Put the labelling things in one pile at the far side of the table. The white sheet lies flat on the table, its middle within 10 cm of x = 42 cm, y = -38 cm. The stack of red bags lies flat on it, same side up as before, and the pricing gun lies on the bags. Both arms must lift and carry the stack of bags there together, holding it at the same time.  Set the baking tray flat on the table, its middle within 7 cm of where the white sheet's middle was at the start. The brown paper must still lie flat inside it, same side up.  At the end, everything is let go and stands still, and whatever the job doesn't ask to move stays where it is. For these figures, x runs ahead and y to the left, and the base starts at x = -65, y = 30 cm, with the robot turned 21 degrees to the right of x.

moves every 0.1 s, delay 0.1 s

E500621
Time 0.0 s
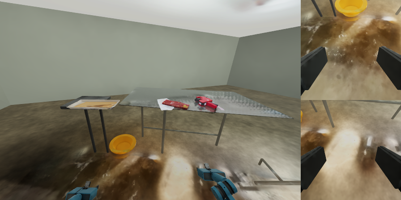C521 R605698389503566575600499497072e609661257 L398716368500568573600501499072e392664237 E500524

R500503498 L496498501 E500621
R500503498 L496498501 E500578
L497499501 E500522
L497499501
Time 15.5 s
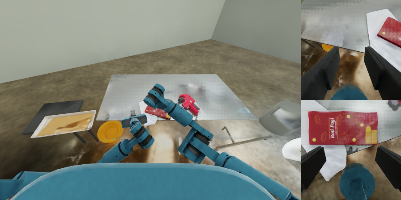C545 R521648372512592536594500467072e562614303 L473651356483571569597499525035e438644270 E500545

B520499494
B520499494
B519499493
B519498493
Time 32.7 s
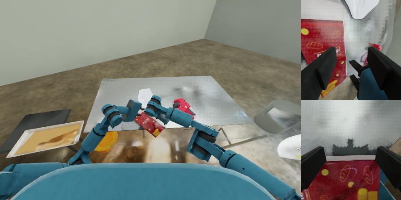C545 R524670362519596521574500433072e571615306 L486652369548571552547429553044e414645281 E500545

R500471493504499509500 L512507472e490506491
R502482483508497519489 L515510464
R503495473511496527489 L518512458
R507502468512496529487e571554456 L520513456
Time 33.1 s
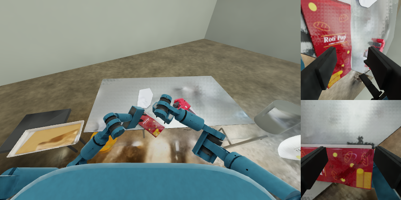C545 R523661357497595530574522437065e583622302 L491655356547571553547429553044e414648275 E500545

R507502467512496530490e570551442 L520513455
R508504467512496528488 L518513459
R508506468511497527491 L516514463
R507514479505498515495 L509516478
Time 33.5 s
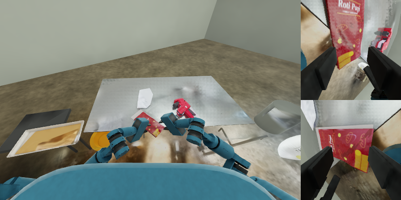C545 R523660344455576546558564450049e609642278 L499661339547571553547429553044e418653262 E500545

R507522491501500504500 L503516492e502504482
R501511498e500506484 L500509499e503502489
R501504498e496504492 L500503499
hold
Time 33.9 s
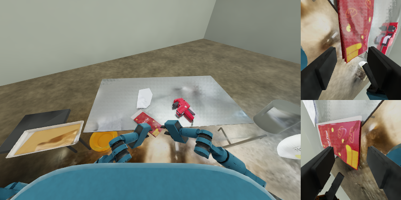C545 R525666340448571548552571452046e618648264 L501665335548571552547429553044e418655255 E500545

hold
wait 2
R498504500 L501503503
R496507501 L502506505
R492514502500498500500 L502514508500499501500
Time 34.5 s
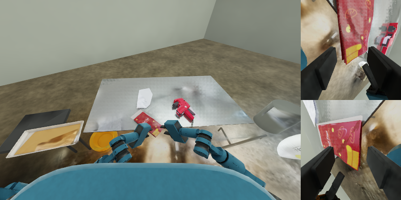C545 R525666340448570548552571452046e617648263 L501666336548571552547429553044e418655255 E500545

R488520503 L503519512500498500500
R488519503499498500500 L504519512
R489516504 L505516510500498500500e506499498
R491512506e489503497 L506513509e507498499
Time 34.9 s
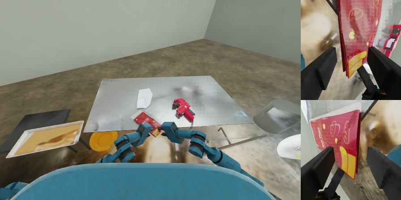C545 R520674342446571546553571453046e615649262 L503673340547570553546429553044e418655255 E500545

R492510506e488503497 L507511508
R495506503500500500460 L503506505500500500460
R499501501500500500460 L500501501500500500460
R500500500500500500466 L500499500500500500469
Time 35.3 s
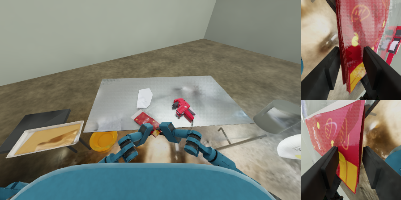C545 R518677344446571546553571454030e612650262 L505677343546570554546429553028e419655255 E500545

R500500500500500500474 L500500500499500500476
R500500500500500500475 L500500500499500500476
R500500500500500500475 L500500500500500500476
R500495500 L500495500
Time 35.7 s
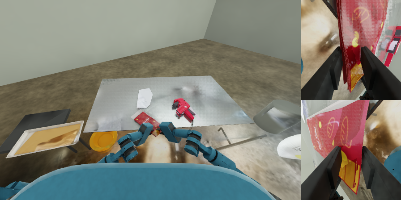C545 R518677344446570546553571454026e612650262 L505676343547570554546429554025e420655256 E500545

R500490500 L500491500
R500480500 L501480500
R499471500 L500471500
R499467501 L501467501
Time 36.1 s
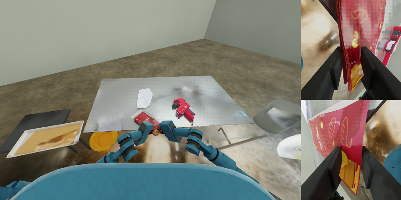C545 R518672343446571546553570452024e611649264 L505671342546571553545430555024e421654257 E500545

R500467501 L501467501
R499476501 L501476501
R499485501e490500504 L501485501
R500493501e492501499 L500493500e498498508
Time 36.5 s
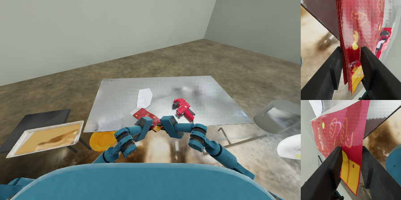C545 R518660344446571546553571453023e609647270 L504660343546571553544429556024e425652261 E500545

R499498500 L500497500e496499506
hold
hold
hold
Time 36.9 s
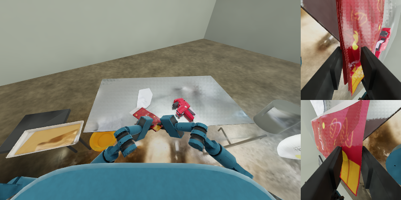C545 R518659344446570546552571453023e607647270 L504659343546571554544429556024e425651263 E500545

B504501500
B509503500
B514504500
B517505500
